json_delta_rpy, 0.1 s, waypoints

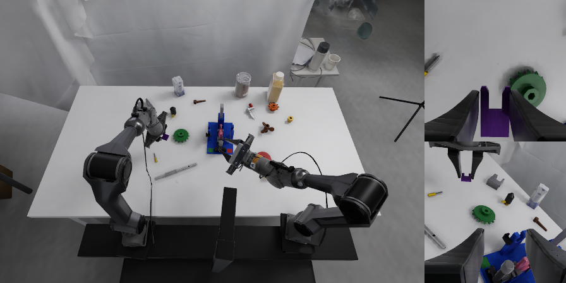R 260 -27 191, 65 72 -27, 75 -53 40, 39. L 366 238 106, 27 -5 -96, 86 -44 27, 25. Camera -173 38 927, 52 -2 -85, -1 -100 2

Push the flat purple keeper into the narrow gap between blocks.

{"right": {"position": {"x": -33.8, "y": 34.9, "z": -8.2}, "rotation": {"roll": -2.6, "pitch": -5.5, "yaw": 10.3}}, "left": {"position": {"x": -39.8, "y": -49.7, "z": 28.7}, "rotation": {"roll": -8.6, "pitch": -5.8, "yaw": 0.5}, "grip": 0.00}}
